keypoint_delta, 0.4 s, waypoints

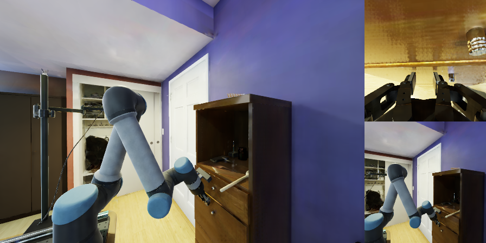R 123 432 629, 42 82 38, 49 14 -86, 30. Camera 497, 0 0 100, 100 0 0

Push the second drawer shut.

R492490491499499504503500496
